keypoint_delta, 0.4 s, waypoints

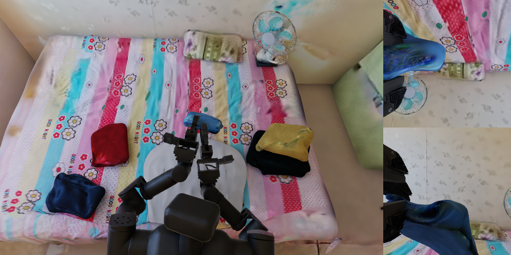R 80 1002 562, -8 -8 99, -3 100 8, 30. L 50 1040 617, 24 36 90, 8 -93 35, 43. Camera 1325, 2 87 49, 100 -2 0

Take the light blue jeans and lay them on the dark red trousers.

R527498466499495502500528498 L485502499492540486499459516
